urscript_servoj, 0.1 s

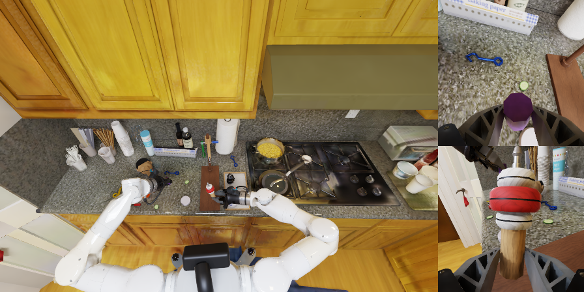R joints 0 -25 -25 -103 83 -7 34, 442 -28 108, 28 92 -26, 92 -33 -21, 23. L joints 15 -14 -29 -111 -142 48 48, 516 233 171, 60 -31 -74, -13 -95 29, 25. Camera -87 -37 1111, 67 -4 -74, -6 -100 -1
servoj([0.0061, -0.4324, -0.4350, -1.7981, 1.4560, -0.1306, 0.6020]) # right
rq_move(180) # right
servoj([0.2601, -0.2435, -0.5124, -1.9372, -2.4752, 0.8406, 0.8448]) # left
rq_move(174) # left

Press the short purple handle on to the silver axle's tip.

rq_move(255) # right
servoj([0.2202, -0.3464, -0.5231, -1.9542, -2.5591, 0.8572, 0.8940]) # left
rq_move(255) # left
